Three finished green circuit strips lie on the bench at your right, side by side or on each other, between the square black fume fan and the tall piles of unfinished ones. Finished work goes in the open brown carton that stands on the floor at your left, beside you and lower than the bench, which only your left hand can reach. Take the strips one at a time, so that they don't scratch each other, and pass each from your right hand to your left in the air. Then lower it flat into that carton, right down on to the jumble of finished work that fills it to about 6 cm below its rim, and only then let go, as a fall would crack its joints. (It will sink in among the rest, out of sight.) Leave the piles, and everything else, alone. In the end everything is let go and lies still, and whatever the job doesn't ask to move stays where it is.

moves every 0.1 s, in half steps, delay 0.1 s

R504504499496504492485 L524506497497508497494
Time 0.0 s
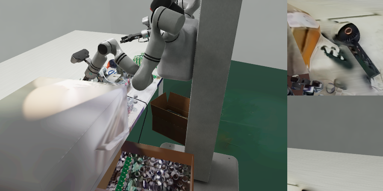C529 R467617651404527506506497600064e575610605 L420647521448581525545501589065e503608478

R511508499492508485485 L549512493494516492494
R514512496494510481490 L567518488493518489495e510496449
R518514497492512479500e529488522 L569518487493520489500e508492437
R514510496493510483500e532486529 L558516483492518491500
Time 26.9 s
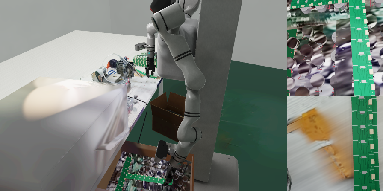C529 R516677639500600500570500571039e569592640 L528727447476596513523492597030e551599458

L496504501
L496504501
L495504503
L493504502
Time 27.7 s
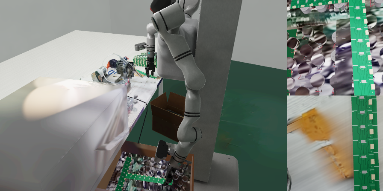C529 R516677639500600500570500571039e569592640 L528727447476596513523492597030e551599458

L496504501
L496504501
L495504503
L493504502
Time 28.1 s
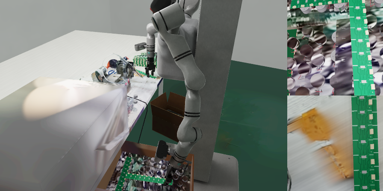C529 R516677639500600500570500571039e569592640 L528727447476596513523492597030e551599458

L496504501
L496504501
L495504503
L493504502
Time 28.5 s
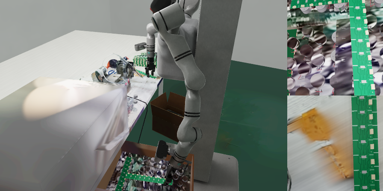C529 R516677639500600500570500571039e569592640 L528727447476596513523492597030e551599458

L496504501
L496504501
L495504503
L493504502
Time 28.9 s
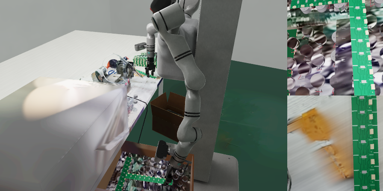C529 R516677639500600500570500571039e569592640 L528727447476596513523492597030e551599458

L496504501
L496504501
L495504503
L495504503
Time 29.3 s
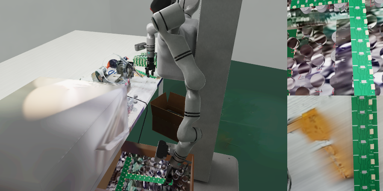C529 R516677639500600500570500571039e568592640 L528727447476596513523492597030e551599458

L496504501
R498502499 L496504501498500499514
L495504503498500499510
R498500499502500501460 L495504503498500499508
R500500500502500501460 L496504507
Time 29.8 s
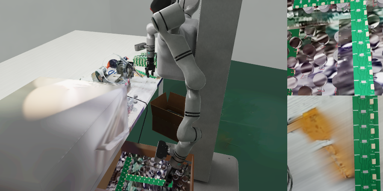C529 R516677638500600500570500571035e568592640 L528727446476596512522493597038e551599458

R500500500500500500470 L495504509
R502502501501500498470 L495504509
R502502501500500500470 L495504509
R503486497 L496484511499508502500
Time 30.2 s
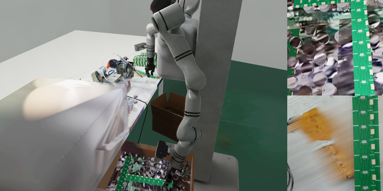C529 R516678638500600500570500572030e569592640 L528727446476596512522493597038e553598458

R506470496 L496464513499512504500
R518468497501488498490 L501442509496518505500
R530476497501478498490 L513430494492518504500
R525488500501486498490 L513454494495512503500
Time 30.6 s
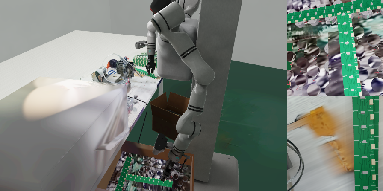C529 R519672636500600500564500577030e571590641 L525716450473595514533495594038e561591456

R532494500501482498490 L511456497496514501500
R539494496500468500490 L500440513495522503500
R532496498500478500490 L501454504495518503500
R532496500502480501490 L504462506496518501500
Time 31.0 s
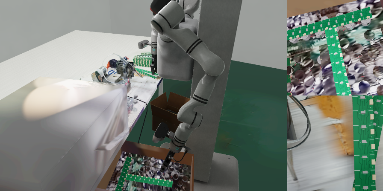C529 R524671636500600499552500586030e576588642 L525708452473595514541498591038e567582453

R537494495502468501490 L494454525497522501500
R550494495501464498490 L490456539497528501520
R549494497501464498490 L491466535496530501520e499472479
R549494497501464498490 L485472541497530501513e499484489
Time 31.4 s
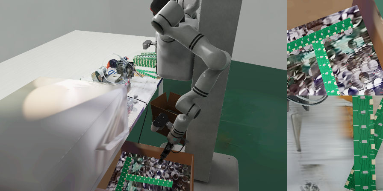C529 R533670634500600500527500596030e584583642 L523699460475595518557500582056e569574448

R547494496501464498490 L485474546498530499500
R541494497500464500490 L486474548498532499500
R537494495500464500490e533478494 L483474545498530499500
R525496495501464498490e520486496 L484474549500528500500
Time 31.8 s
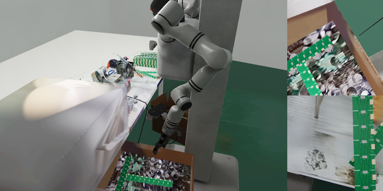C529 R541669633500600500499500600030e591578643 L520694470479595522573500569058e569573448

R513498498503466499490 L482474549500528500500
R503496499502464501490 L482474549500526500500
R501496498500462500490 L478474548499526502500
R499498497500462500490 L480474548500528500500
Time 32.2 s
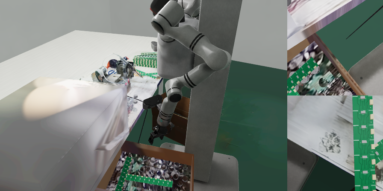C529 R542668631500600500473500596030e592575643 L516688480483595526584500554058e569576449

R497498495500464500490 L481474551500528500500
R497496495500464500490 L479474552500528500500
R497496497502462501490 L479474552500528500500
R494498492502462501490 L477474551499528502500
